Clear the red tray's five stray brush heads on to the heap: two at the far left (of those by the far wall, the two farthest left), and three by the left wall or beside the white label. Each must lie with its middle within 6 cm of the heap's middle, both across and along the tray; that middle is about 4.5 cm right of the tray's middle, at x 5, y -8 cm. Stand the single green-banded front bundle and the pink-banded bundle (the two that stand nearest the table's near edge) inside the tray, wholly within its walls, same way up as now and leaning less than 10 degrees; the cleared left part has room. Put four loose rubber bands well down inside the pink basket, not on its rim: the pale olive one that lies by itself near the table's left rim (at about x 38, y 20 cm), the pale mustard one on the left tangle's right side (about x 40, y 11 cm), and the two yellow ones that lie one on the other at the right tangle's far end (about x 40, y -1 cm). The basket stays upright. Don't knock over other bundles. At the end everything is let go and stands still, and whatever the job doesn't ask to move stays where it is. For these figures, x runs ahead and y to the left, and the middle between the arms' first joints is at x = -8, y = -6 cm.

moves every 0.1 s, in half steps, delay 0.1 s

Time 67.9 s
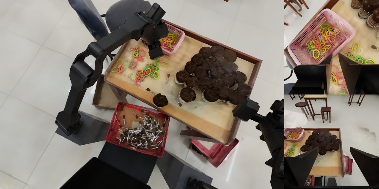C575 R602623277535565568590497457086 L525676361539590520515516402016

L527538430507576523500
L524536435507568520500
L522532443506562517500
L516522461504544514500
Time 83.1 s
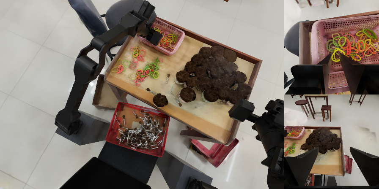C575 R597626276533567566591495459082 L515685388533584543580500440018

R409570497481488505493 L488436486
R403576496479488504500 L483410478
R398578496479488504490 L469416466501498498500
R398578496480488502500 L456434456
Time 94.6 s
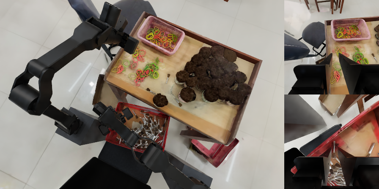C575 R472729269504600498582498557016 L486656361533580551584500446017

R500504500500498500484
hold
hold
R502486501
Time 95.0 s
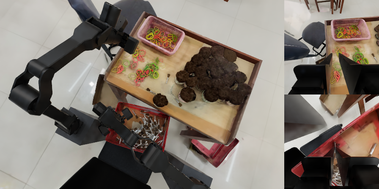C575 R472729269503600498581498558002 L486656361533580551584500446017

R504470500
R521448492500502500499
R536432486500504500499
R569452473500508500499
R593476464500510500499
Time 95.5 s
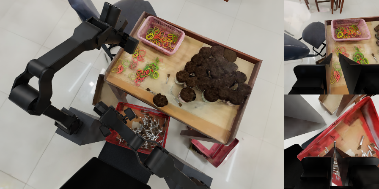C575 R477719267504600498582498557002 L486656361533580551584500446017

R612498455500512500499
R614500456500512500499
R613504457500512500499
R610504458500510500499
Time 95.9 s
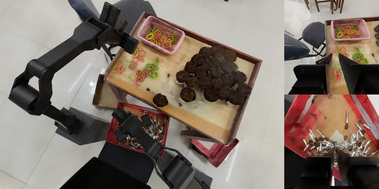C575 R502717258504600497588498548002 L486656361533580551584500446017

R586516467500508500499
R563526476
R530526488502502501499
R512522495
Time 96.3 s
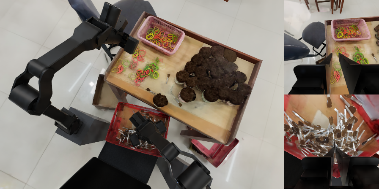C575 R515720253504600497589498545002 L486656361533580551584500446017

R500510500
R501504498
hold
hold
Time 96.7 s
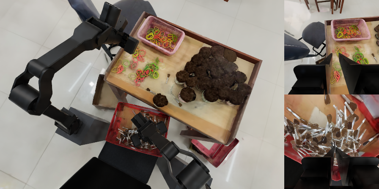C575 R516722253503600498589498545002 L486656361533580551584500446017

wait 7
R500500500500500500515
R500500500500500500515
R496486507502502501513
R493474512504504500500
R472470537519506504500
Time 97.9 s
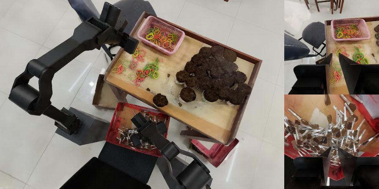C575 R515720254503600499590498544015 L486656361533580551584500446017

R458474556529510506500
R440492578540514507500
R430510591546518508500
R432518588546516508500
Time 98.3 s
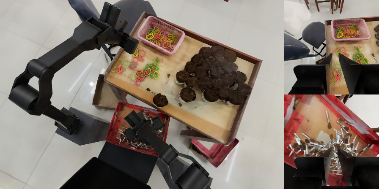C575 R504719268500597524593492535015 L486656361533580551584500446017

R440516578540514507500
R459510555526510506500
R472506537519506504500
R488502516508504502500
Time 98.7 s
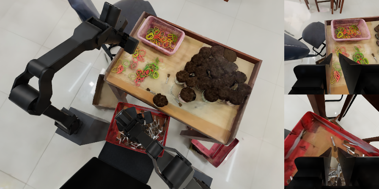C575 R496722279498590544596489526015 L486656361533580551584500446017

R496500507
hold
hold
hold
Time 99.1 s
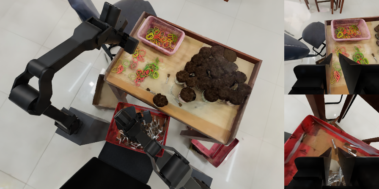C575 R495722280499589545596489525015 L486656361533580551584500446017

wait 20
R501508505
R501516510501498498500
R500522516
R499526518
R499520513
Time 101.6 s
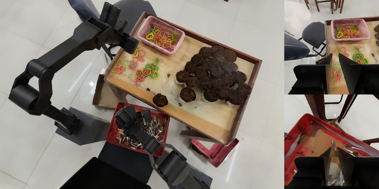C575 R495726282499589545596489525015 L486656361533580551584500446017

R499512509
R501510503
R501510503
R499506502501500498485
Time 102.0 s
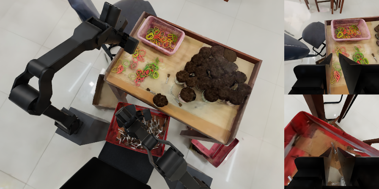C575 R495729283499589545596489525015 L486656361533580551584500446017

R498502499500500500485
hold
hold
R503484495
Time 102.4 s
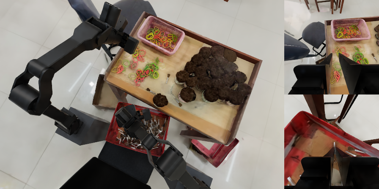C575 R495729284499589545596489525002 L486656361533580551584500446017

R503468490500498500500
R515446470500482500498
R530434453500466500498
R551458433500444500498
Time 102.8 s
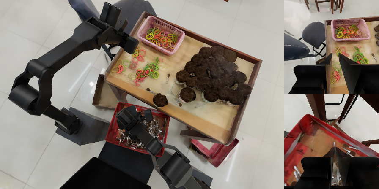C575 R497721280496589545594488532002 L486656361533580551584500446017

R562482425500430500498
R557508434501436498498
R544520449500448500498
R522524474502474501498
